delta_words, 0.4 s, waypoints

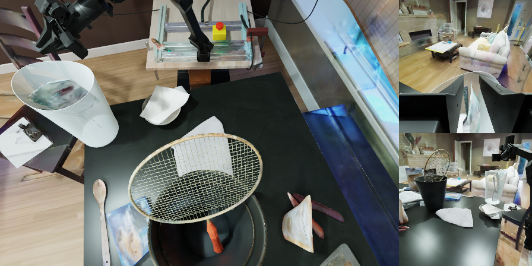R -424 403 453, -78 27 -57, -60 -4 80, 23. Camera 834, -2 90 44, 100 2 0

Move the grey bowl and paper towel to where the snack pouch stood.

R right 39 up 25 tipnear 4 ccw 7 tipright 3 close 1
